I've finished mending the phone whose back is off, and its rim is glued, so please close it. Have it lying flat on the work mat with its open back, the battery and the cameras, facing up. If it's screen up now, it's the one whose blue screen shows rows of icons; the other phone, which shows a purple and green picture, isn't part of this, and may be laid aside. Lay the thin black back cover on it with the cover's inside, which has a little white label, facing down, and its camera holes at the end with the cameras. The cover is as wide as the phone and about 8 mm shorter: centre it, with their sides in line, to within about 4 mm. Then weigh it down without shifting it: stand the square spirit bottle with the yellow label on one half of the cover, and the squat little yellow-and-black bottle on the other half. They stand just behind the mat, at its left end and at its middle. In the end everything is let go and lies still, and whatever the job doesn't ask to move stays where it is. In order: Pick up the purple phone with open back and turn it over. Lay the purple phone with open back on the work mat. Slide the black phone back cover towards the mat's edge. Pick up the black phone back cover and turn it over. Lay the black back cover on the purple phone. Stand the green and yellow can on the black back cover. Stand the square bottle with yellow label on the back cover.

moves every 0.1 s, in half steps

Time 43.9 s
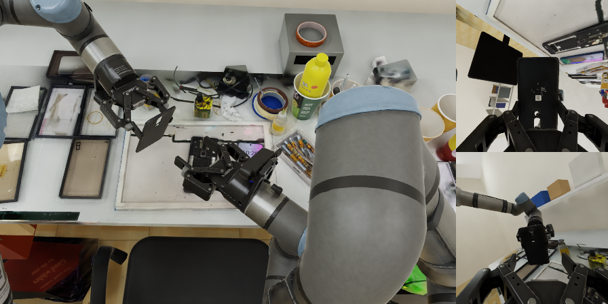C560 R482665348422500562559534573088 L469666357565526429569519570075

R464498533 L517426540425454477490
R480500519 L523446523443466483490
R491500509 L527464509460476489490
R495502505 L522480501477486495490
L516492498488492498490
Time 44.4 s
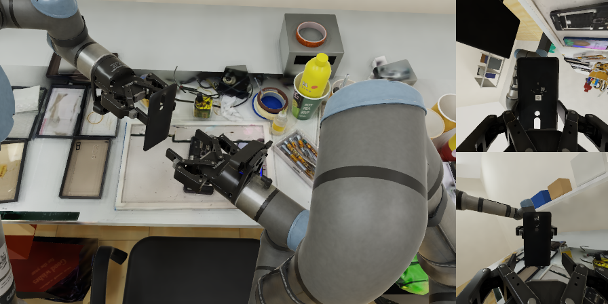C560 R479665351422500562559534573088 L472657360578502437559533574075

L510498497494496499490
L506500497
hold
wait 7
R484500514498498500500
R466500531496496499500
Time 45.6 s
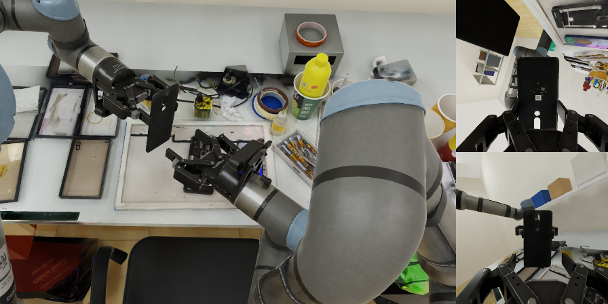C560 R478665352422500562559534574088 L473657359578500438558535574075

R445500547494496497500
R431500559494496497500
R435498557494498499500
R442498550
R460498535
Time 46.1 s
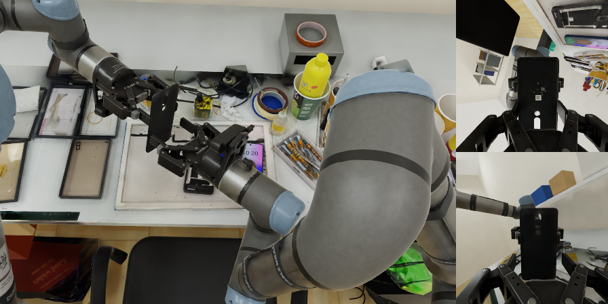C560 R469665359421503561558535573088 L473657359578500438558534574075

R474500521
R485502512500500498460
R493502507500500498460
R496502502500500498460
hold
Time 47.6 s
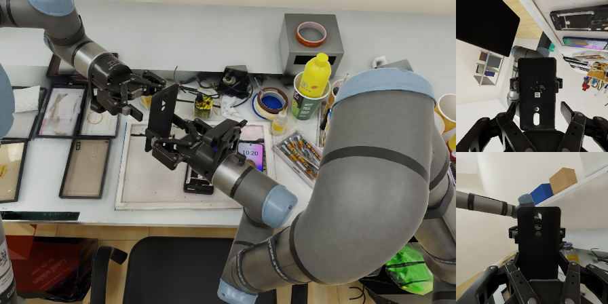C560 R467665361421504561558535573074 L470657362578501438558534574088

R527518472478508485490 L385512583538512530500
R517530474460514473490 L379518584556518543500
R501546478443522461490 L379522582569520554500
R492556481432528452490 L381522579580524561500
R488562481425530449490 L383524579585524564500
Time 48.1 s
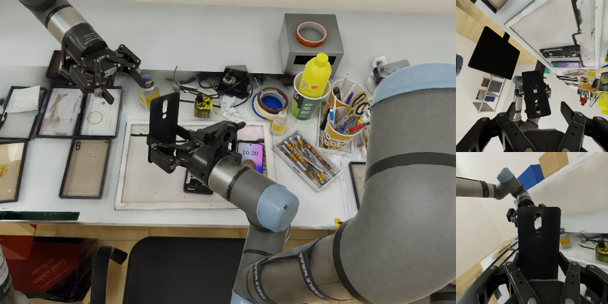C560 R468670357428529563569540560074 L452660374568536436560525576088

R486566484421532445490 L383522581587524566500
R486566484421532445490 L383522581587524568500
R486564484418534444490 L383520581587524568500
R486564482418534444490 L385520581587524568500
R488564481416534442490 L385518581587524566500
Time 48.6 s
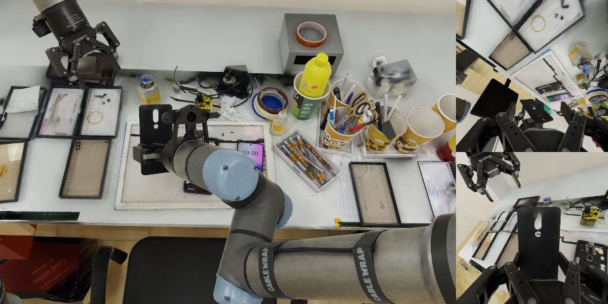C560 R464681355452570552587537532074 L434664386539580455564511576088

R488562481416534442490 L385516581587524566500
R488560481416534442490 L387514581587526566500
R488558481418534444490 L400510571576522557500
R488558481418534444490 L415508561565520550500
R490548483429530450490 L441504542545514535500
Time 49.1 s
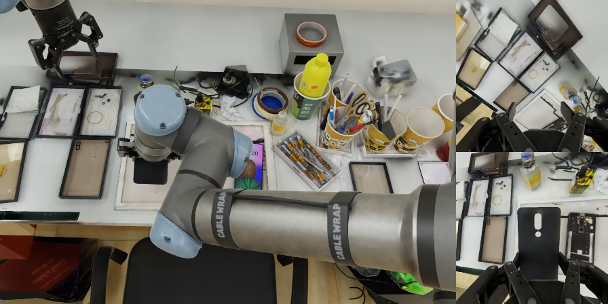C560 R461691352484596521599516504074 L418667397507599491571502571088

R490540485440526457490 L463502525529508521500
R495526489458518471490 L481500512516504512500
R497516494473512481490 L493500505507502505500
R500508496485508490490
R500504500493504495490
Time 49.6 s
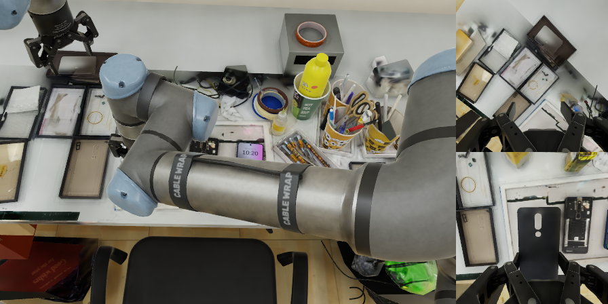C560 R460695350500600501600500493074 L415667399500600500572500569088

hold
hold
hold
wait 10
R525506505
R548514510
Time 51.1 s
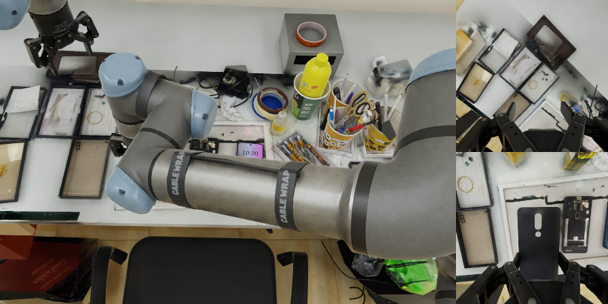C560 R461696351501600500600499492074 L415667399500600500573500569088

R593528521
R629540530
R654550535498500500490
R668556537
R637566529
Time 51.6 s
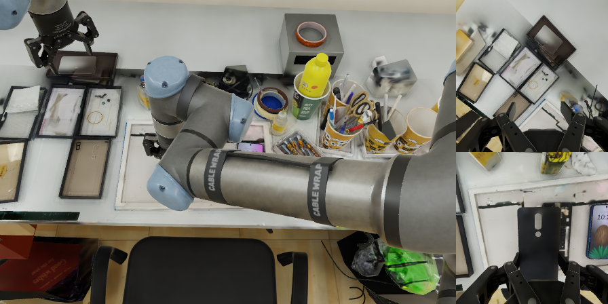C560 R480701355500600500600499493074 L415667399500600500573500569088

R599574520
R560570511
R533562506
R516546502
R508532501
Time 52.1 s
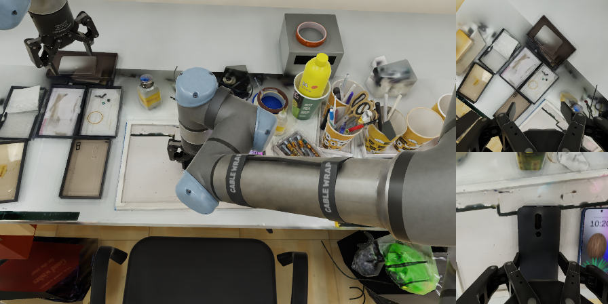C560 R489710357500600500600500493074 L415667399500600500573500569088

R504518501
R502512500
R502508500
R502506500
R502504500
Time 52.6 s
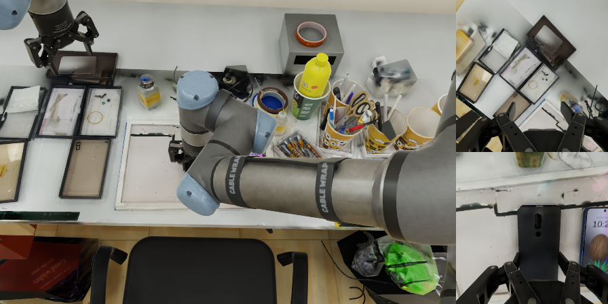C560 R489712357500600499600500493074 L415667399500600500573500569088

hold
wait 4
R500506500
R502512502
R502512502
R500508502
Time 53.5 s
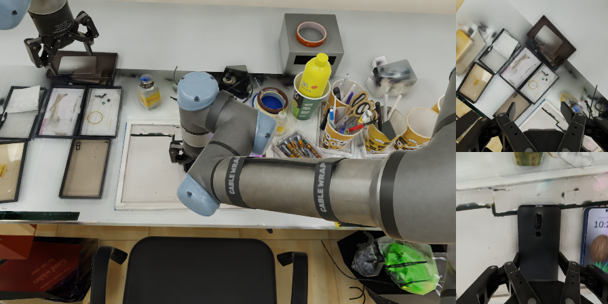C560 R490713357500600499600500492074 L415667399500600500573500569088

R500504502500500500514
R500502500500500500514
R500500500500500500514
R500500500500500500514
R500500500500500500512
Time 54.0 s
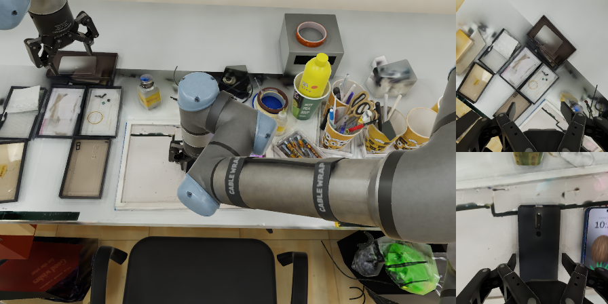C560 R490714357500600499600500492088 L415667399500600500573500569088

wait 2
R500476500
R500450500
R500408504500496500500
R499370508500494502500
R498372534500470502500
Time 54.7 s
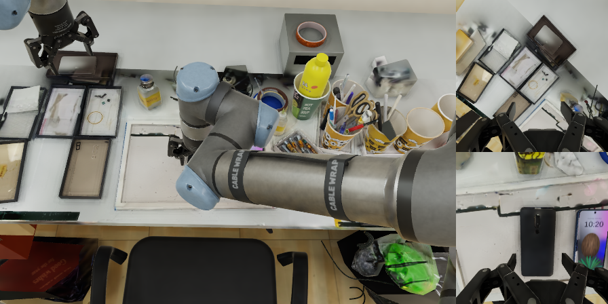C560 R490705358501600499600499494088 L415667399500600500573500569088

R499384559500448502500
R500420583500424502494
R500450601500408502494
R502474611500398500491
R502490617500392500490
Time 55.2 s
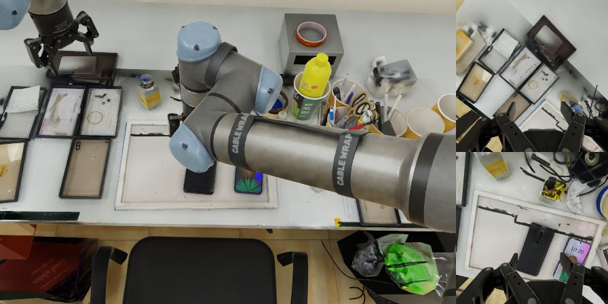C560 R490694368500600499596500526083 L415667399500600500573500569088

R503496619500390500493
R503500621500390500494
R503502623500390502493
R503502623500390502494
R503504621502390502493
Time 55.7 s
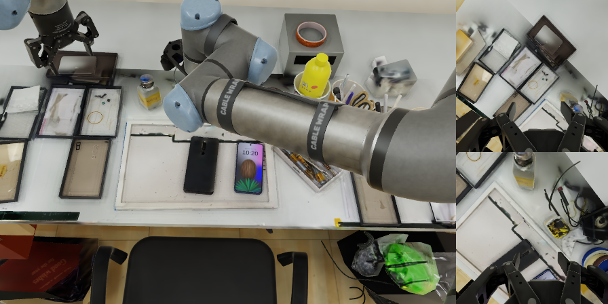C560 R490694388500600499562501578074 L415667399500600500573500569088

R501504621502390502494
R501504605502402500495
R501502591500416500500
R502502564500442500500
R501500540500464500500
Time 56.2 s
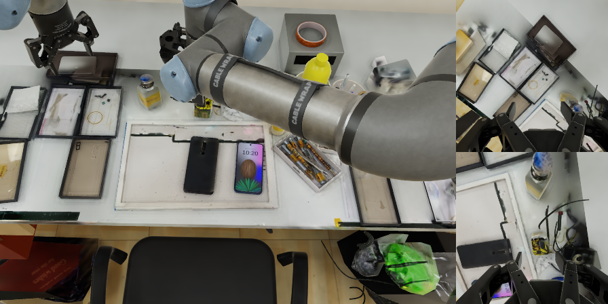C560 R490694402500600500520500598068 L415667399500600500573500569088

R501500522500480500500
R499500510500490500500
R500500504
R500498502
hold
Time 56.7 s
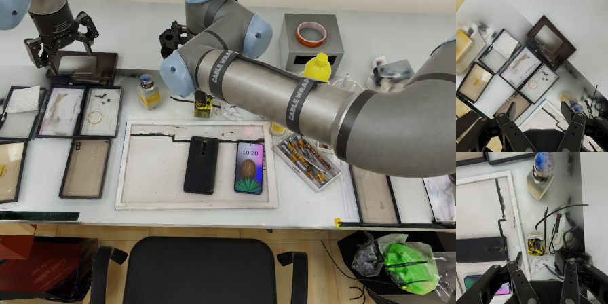C560 R490694404500600500513500599068 L415667399500600500573500569088

hold
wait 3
R496522499
R491544495
R491568495
R491586495
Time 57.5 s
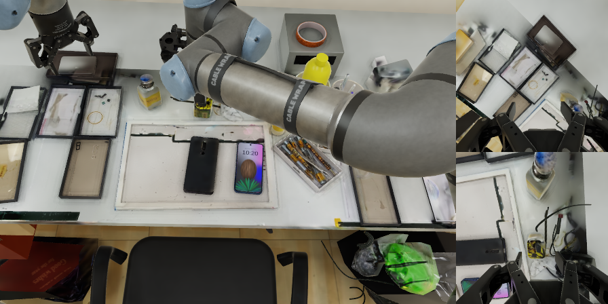C560 R490698404500600500513500599068 L415667399500600500573500569088

R493580495
R496572497
R498550496
R498532498
R498518498
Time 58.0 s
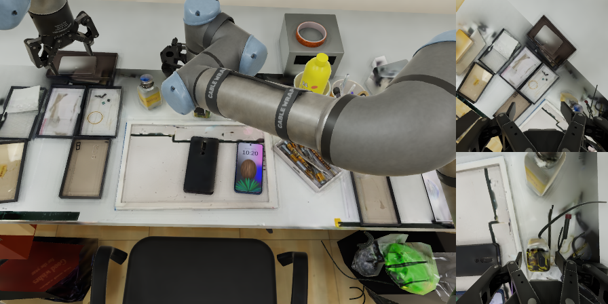C560 R490707404500600500513500599068 L415667399500600500573500569088

R498510498
R498506498
R500504498
hold
hold
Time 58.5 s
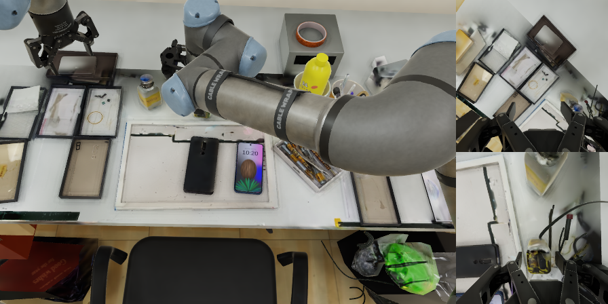C560 R489708404500600500513500599068 L415667399500600500573500569088

hold
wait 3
R500498500500500500460
R500498500500500500460
R500498500500500500460
hold
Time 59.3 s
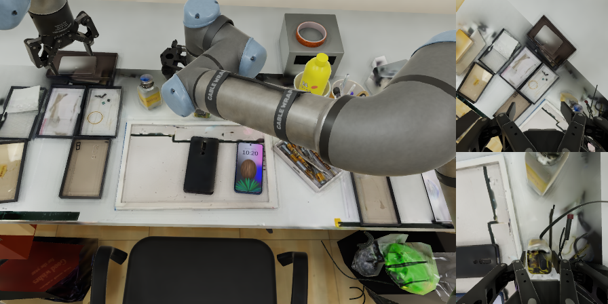C560 R489708404500600500513500599049 L415667399500600500573500569088

R500498500500500500460
R500498500500500500460
R500476500500500500460
R498454500500500500460
R498432480
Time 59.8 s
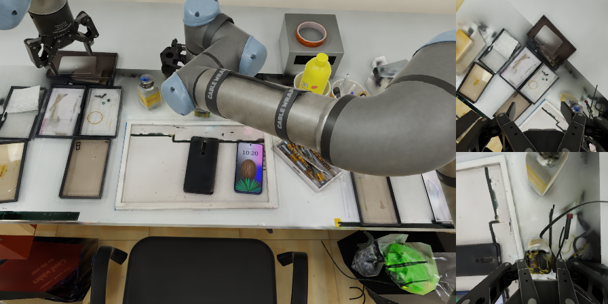C560 R490706404500600499513501599043 L415667399500600500573500569088

R499418460
R499434411
R500454369
R502474335
R501486314
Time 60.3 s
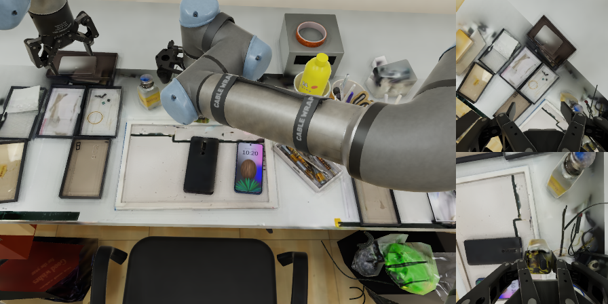C560 R489697390500600499513501599043 L415667399500600500573500569088

R502494304
R501498300
R503500312
R502500324
R502510367
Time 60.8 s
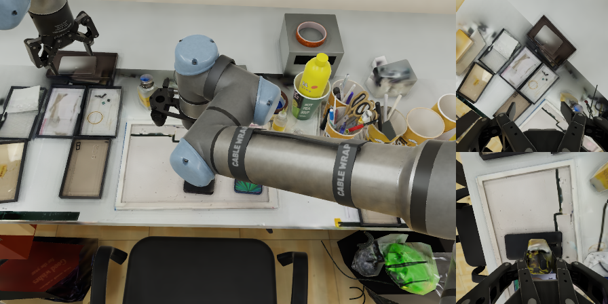C560 R489697363500600499513500599043 L415667399500600500573500569088

R502520405
R501520443
R500516468
R500510484
R499504492
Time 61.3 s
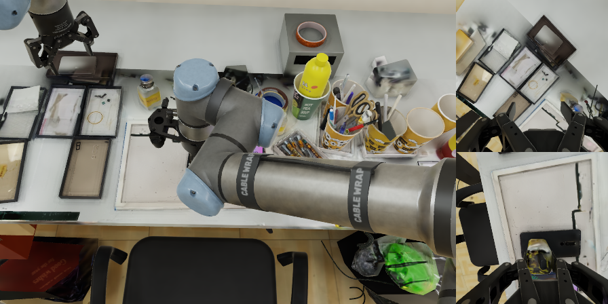C560 R490699352500600500513500599043 L415667399500600500573500569088

hold
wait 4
R500512500
R500526500
R500532500
R500538500
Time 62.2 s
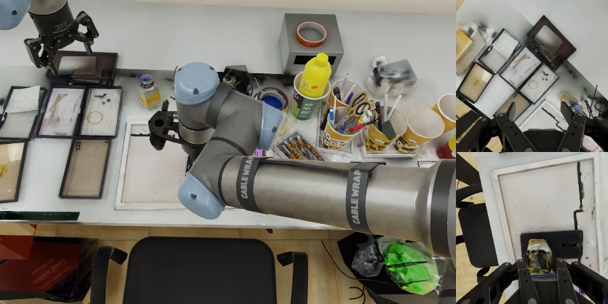C560 R489701351500600500513500599043 L415667399500600500573500569088

R500530500
R500520500
R502512500500500500525
R502508500500500500525
R502504500500500500525
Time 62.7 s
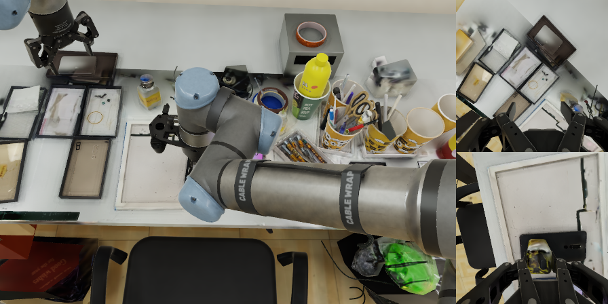C560 R489704351500600500513500599046 L415667399500600500573500569088

R502504500500500500525
R500502500500500498520
hold
hold
hold
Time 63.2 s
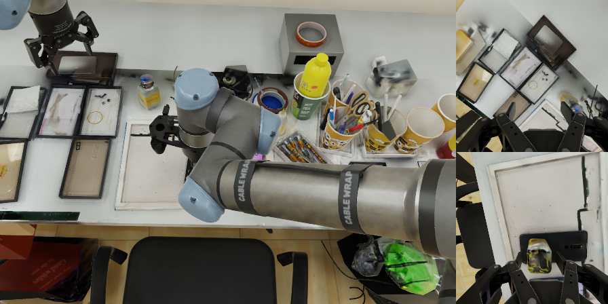C560 R489704351500600500513500599068 L415667399500600500573500569088

hold
hold
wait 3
R500478500 L519504506
R502456500 L538508511
R506420499 L573518523500500500494
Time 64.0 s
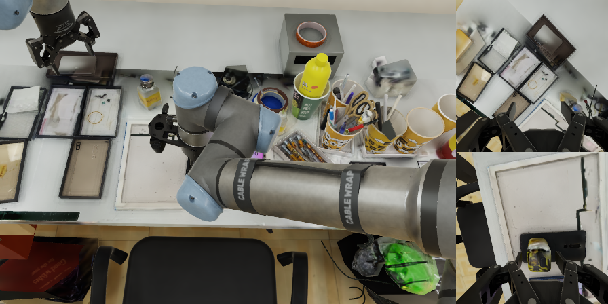C560 R489702351501600500513500599068 L417668400500600500573500569088

R508388499 L603526534500500500494
R546382494 L632532542500500500489
R581384490 L653538549500500500488
R623402487 L666542552500500500488
R655420481 L672544553500500500490
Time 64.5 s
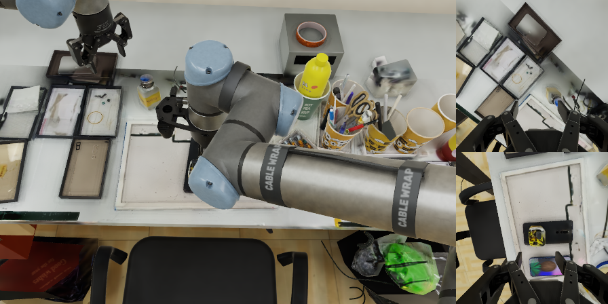C560 R497686350500600500513500599068 L436672406500600500573500569077

R675434478 L642560543500500500492
R685444477 L611572533500500500494
R677452478 L573576519
R665458479 L544574513
R635466483 L523554505
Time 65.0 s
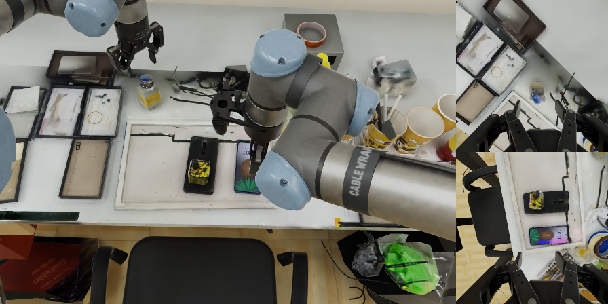C560 R521678348500600500513500599068 L451681411500600500572500569070

R609474486 L512536502
R573482491 L506522499
R546490494 L504512500
R526494497 L504508498
R514498498 L504506498
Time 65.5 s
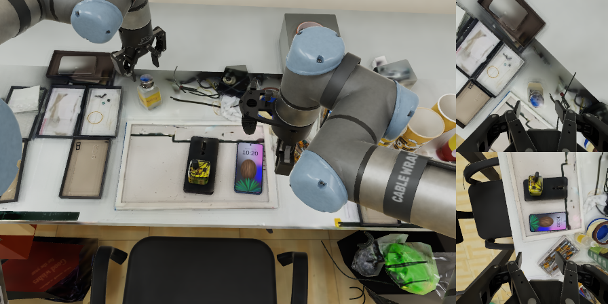C560 R533675346500600500513500599068 L452685412500600500572500569070

R508500499 L502504498
R504500500
hold
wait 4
L500516498
L499534494
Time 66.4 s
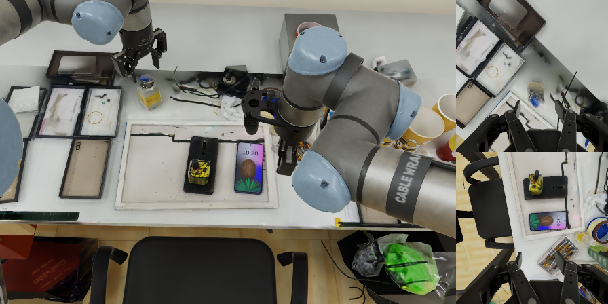C560 R534675346500600500513500599068 L452686411500600500573500569070

L501558494
L501578494
L501582494
L500582496
L500570498
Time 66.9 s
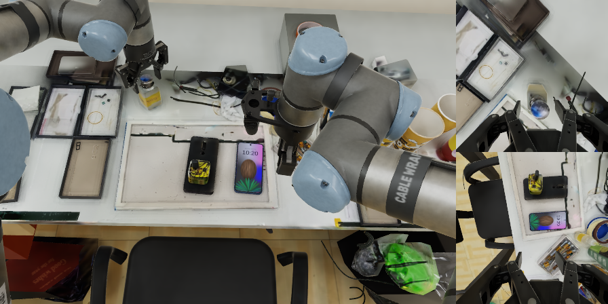C560 R534675346500600500513500599068 L452696410500600500573500569070

L500558498
L500540500
L500526500
L500514500
L500508500
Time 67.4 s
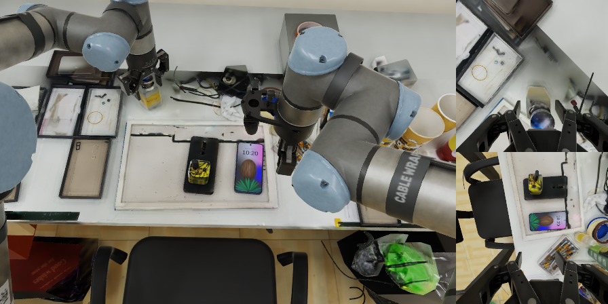C560 R534675346500600500513500599068 L452702410500600500573500569070

hold
hold
hold
hold
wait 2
L500498500500500500460
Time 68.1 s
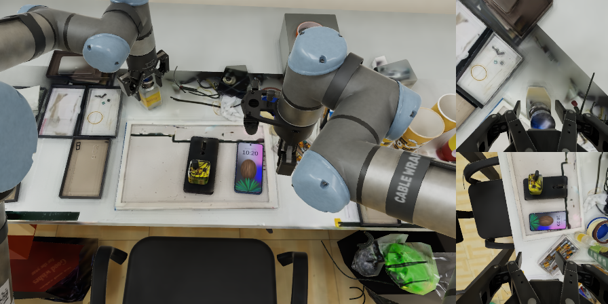C560 R534675346500600500513500599068 L452703410500600500573500569070

L500498500500500500460
L500498500500500500460
hold
L500498500500500500460
L500498500500500500460
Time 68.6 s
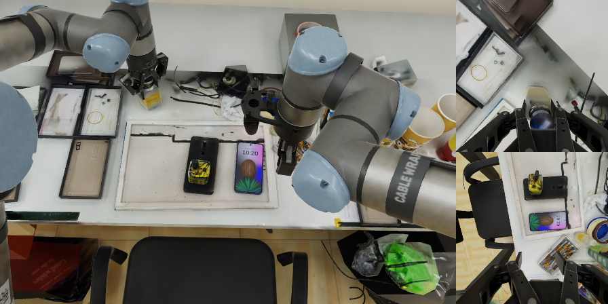C560 R534675346500600500513500599068 L452703410500600500573500569045

L500474500500500500460
L500448500500500500460
L513430478
L527418454
L553436411500506500490
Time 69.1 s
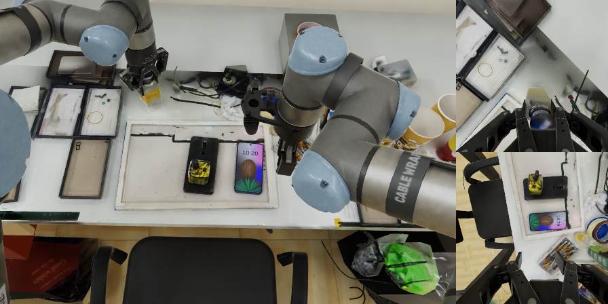C560 R534675346500600500513500599068 L453696408500600500573500569045

L575456374500510500490
L603476356500532500490
L624488349500552500490
L641494357502576500490
L651498366502592500490
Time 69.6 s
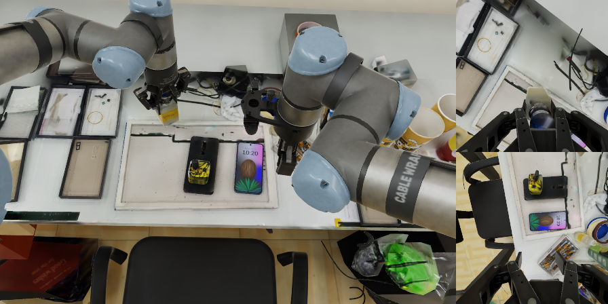C560 R534675346500600500513500599068 L469692388500600499584501554045

L648500379502596500490
L643500387500598500490
L612510413500578500490
L583520437500558500490
L552520461500536500490
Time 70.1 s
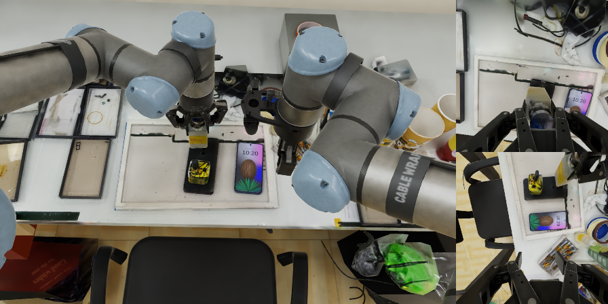C560 R534675346500600500513500599068 L487692373500600500599500515045

L530516480500520500490
L515512490500510500490
L507508495
L504506498
L502504498
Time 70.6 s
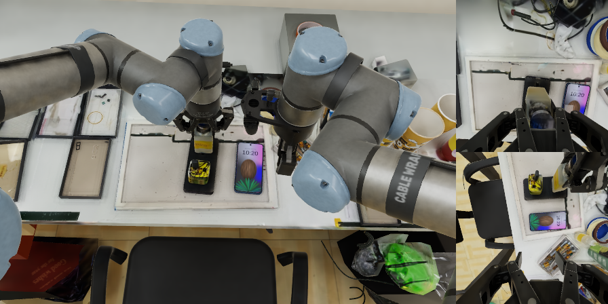C560 R534675346500600500513500599068 L491694371500600500600500506045

hold
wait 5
L500508502
L500518502
L500524502
L500528502
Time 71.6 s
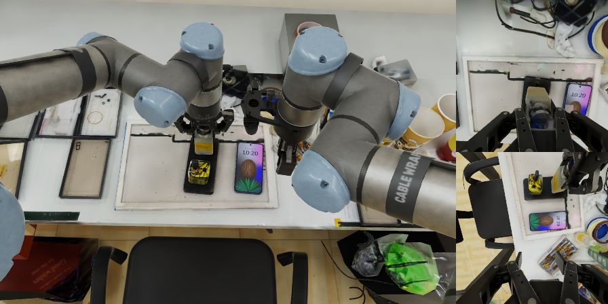C560 R534675346500600500513500599068 L491696371500600500600500506045

L500526502
L498524500
L498516500
L498510500
L500506500500500500525
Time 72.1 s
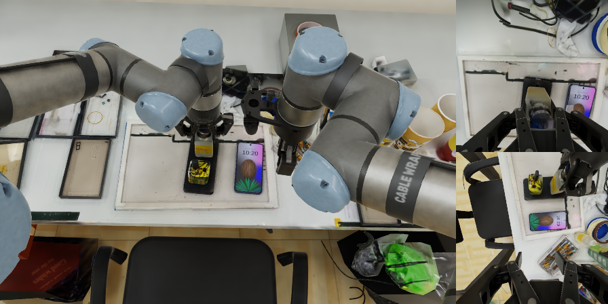C560 R534675346500600500513500599068 L491699371500600500600500506045

L500502502500500500525
L500502502500500500526
L500500502500500500526
L500500502500500500524
L500498502500500500508
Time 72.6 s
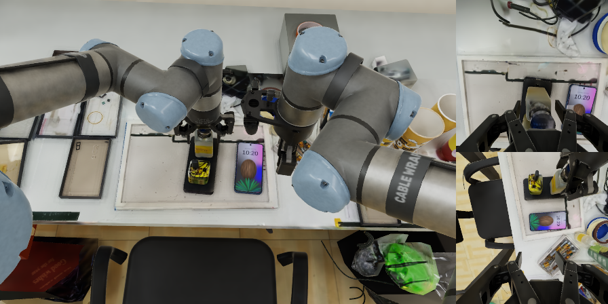C560 R534675346500600500513500599068 L491699371500600500600500506070

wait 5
L498478498
L498454498
L498412498
L496376499
L466368482
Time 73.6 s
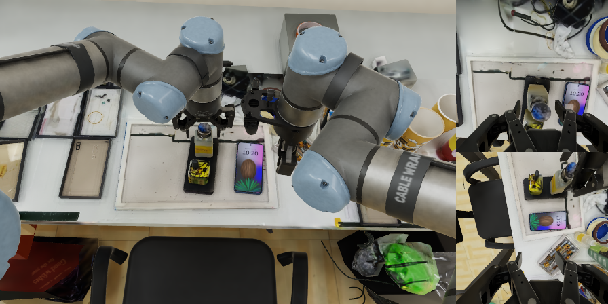C560 R534675346500600500513500599068 L491691371499600499600501506070

L435368466
L394396443
L364424424
L353450420
L353466420
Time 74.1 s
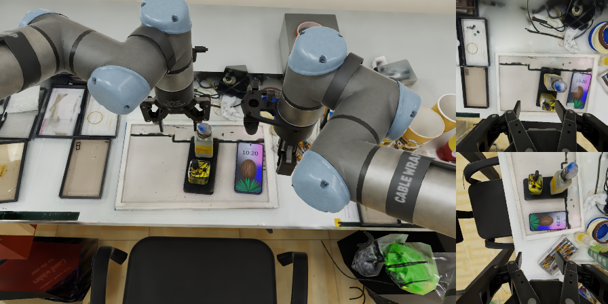C560 R534675346500600500513500599068 L475676363500600500600500506070

L376478431
L398484444
L433490462
L459494477
L478498487
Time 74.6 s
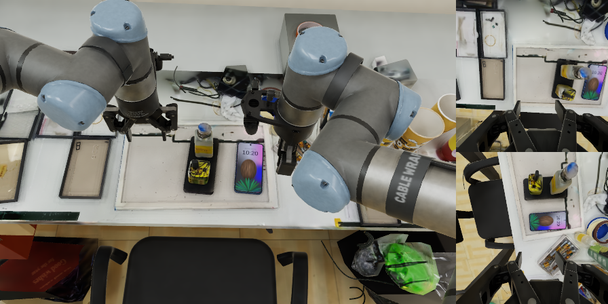C560 R534675346500600500513500599068 L461673355500600499600500506070

L489498493
L496500497
hold
hold
L504500501
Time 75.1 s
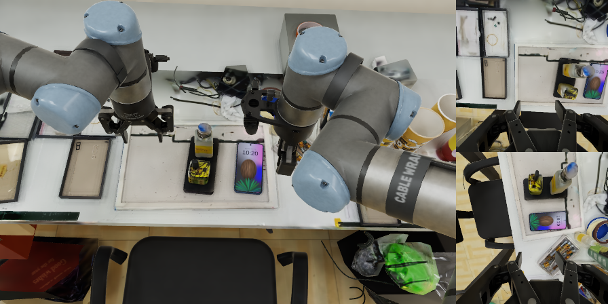C560 R534675346500600500513500599068 L460673354500600500600500506070

L504500501
L504500501
L504500501
hold
hold
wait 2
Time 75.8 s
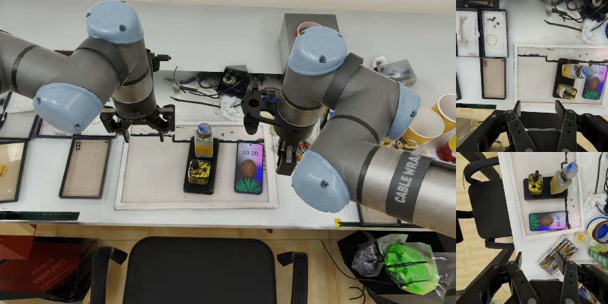C560 R534675346500600500513500599068 L460673355500600500600500506070

hold
hold
hold
hold
hold
